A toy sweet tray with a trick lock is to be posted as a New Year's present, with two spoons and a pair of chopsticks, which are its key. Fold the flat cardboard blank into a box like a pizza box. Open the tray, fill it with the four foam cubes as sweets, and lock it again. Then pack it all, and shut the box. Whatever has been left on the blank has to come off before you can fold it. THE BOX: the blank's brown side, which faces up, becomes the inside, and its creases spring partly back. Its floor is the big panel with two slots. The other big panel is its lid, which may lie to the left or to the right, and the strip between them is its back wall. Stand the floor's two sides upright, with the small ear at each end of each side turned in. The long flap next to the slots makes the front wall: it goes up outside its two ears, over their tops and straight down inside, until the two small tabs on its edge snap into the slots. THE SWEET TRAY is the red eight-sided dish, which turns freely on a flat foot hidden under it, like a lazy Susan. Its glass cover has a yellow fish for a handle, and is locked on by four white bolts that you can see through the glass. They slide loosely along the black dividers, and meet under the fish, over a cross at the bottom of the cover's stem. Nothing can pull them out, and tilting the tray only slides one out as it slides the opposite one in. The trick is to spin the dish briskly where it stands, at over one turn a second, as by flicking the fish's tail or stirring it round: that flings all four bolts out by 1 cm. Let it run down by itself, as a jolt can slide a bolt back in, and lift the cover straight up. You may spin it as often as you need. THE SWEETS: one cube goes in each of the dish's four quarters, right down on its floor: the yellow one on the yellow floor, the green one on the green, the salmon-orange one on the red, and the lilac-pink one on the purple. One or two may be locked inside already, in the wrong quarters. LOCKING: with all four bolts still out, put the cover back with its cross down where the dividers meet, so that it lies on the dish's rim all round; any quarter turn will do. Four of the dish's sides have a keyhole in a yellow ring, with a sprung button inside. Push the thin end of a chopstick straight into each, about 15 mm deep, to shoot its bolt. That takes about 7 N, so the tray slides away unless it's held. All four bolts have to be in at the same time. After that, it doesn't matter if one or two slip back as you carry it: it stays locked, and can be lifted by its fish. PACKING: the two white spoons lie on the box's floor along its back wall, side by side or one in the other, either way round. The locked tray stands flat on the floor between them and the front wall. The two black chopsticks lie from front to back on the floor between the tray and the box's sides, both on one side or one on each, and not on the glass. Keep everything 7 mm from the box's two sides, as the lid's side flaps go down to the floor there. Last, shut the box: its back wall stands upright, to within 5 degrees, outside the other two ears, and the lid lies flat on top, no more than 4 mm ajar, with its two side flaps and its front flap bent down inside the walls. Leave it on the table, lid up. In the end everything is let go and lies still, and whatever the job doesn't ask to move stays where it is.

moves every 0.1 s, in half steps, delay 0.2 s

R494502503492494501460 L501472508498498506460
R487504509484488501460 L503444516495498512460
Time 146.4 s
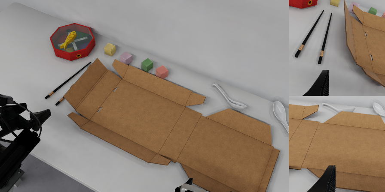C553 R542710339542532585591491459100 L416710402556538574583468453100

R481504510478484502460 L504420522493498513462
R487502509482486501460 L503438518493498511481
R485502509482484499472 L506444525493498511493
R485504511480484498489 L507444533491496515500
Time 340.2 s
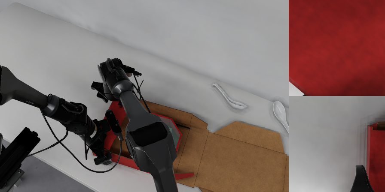C553 R473728419497597524593511466045 L466744384524597509538499408100

R508540497
R506536499
R504532498
R502532498
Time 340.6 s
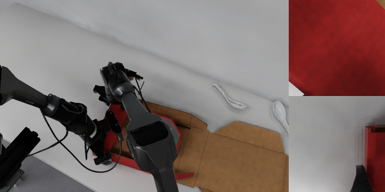C553 R474732419497597523593511466045 L466744384524597509538499408100

R502532498
R502532498
R502530498
R502524498
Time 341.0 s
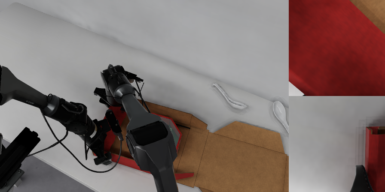C553 R474736419497597523593511466045 L466744384524597509538499408100

R500516498
R500512498
R500512498
R500512498
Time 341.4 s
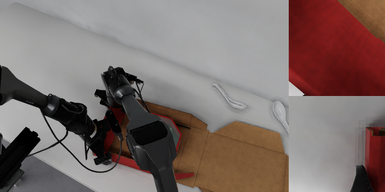C553 R475737419498597523593510466045 L466744384524597509538499408100

R500512498
R500512500
R500508500
R500504500
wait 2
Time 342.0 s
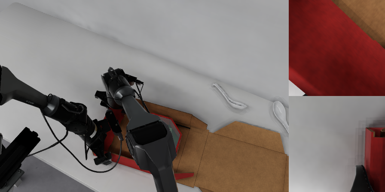C553 R475739419498597523594509467045 L466744384524597509538499408100

hold
R494500503498500496460 L498494500
R489502509499502492460 L496486500
R487502509497502488469 L496480498
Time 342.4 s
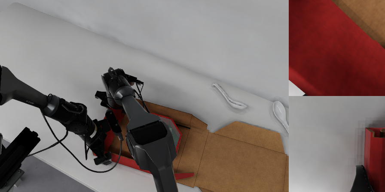C553 R475739419498597523594510467031 L465744384523597509538499408100

R493504507495504486487 L496478498
R496504504495502490492 L498484498
R498504504499502494492 L500490498
R498504502500500498493 L502494498
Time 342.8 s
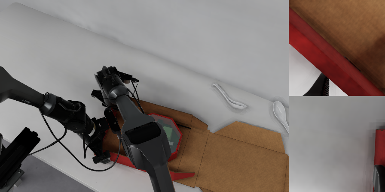C553 R473739420504598522594504466008 L464742384523597509539499408100

R498504502 L504496498
R498506502 L498476498503506488500
R498504502 L494456496508512475500
R498504502 L492448497508514475500
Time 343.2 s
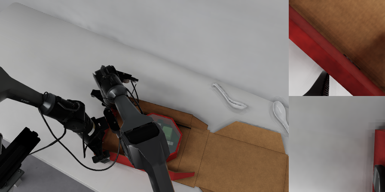C553 R473739421505598521594503466008 L464740384524597509538499408100

R498504502 L496454500505514482500
R498504502 L498460502505512490500
R498504502 L496468502502510494500
R498504502 L494476501502506496500
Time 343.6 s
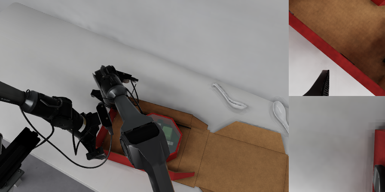C553 R473739421505598521594503466008 L464732383537592510531498405100

R498504502 L496480502
R498504502 L498482504500504498500
R498502502 L498482504
R498502502 L500480504500504496500
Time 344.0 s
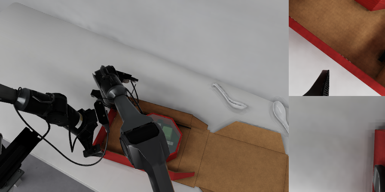C553 R473739421505598521594502466008 L463728384538592510528499404100

R498504502 L500482502
R498504502 L500488502
R498502502 L500494502
R498502502 L502496502
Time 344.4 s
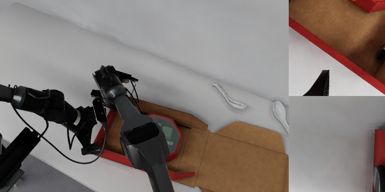C553 R473739421505598521594502466008 L463726384540591509526499403100

R498504502 L502498502
R498504502 L502496502
R498504502
R498502502
R498504502
R498504502
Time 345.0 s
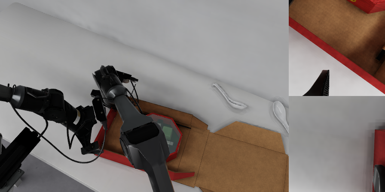C553 R473739421505598521594502466008 L463725384540591509526499403100

R498504502
R498502502
R498502502
R498504502
R498504502500500500525 L500500500500500500460
R498502502500500500525 L500502500500500500460
R498470500504500502517 L500500500500500500462
R500422500512500505500 L500500500500500500481
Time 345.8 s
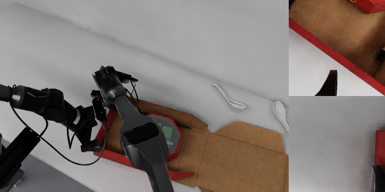C553 R473741421506598521594502466022 L463725384540591509526499403075

R500392500515500507500 L500500500500500500493
R500410498512500505500
R529434490507500507500
R558454483503498506500
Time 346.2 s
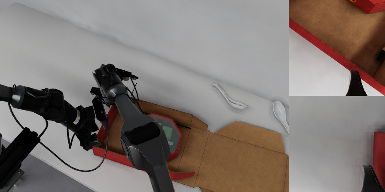C553 R472732422503596527594506466031 L463725384540591509526499403047

R562462483501498506500
R575466488501502508500 L527500490500504500500
R586472483499502508500 L554498480500506500500
R590478481499502510500 L573500470500508502500
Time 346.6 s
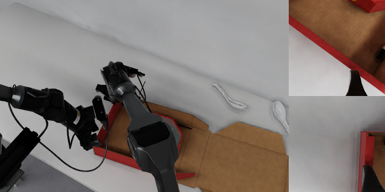C553 R481729420501596527594508468031 L464724384541591510526498403047

R563478485499502508500 L554506474500506504500
R561478487501500508500 L552508476501506506500
R568476484501500510500 L558508473501508506500
R578476480499500510500 L571508470501510506500
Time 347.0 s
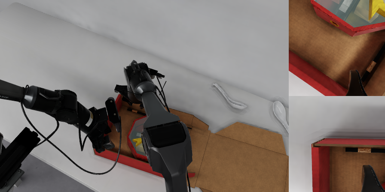C553 R494729418500597526594509467031 L475723380542590508523498403047

R561476485499502508500 L552510476502508504500
R561478485501502508500 L552510476500506504500
R568478482501500510500 L558510473500506506500
R578478480501500510500 L571508468501508506500
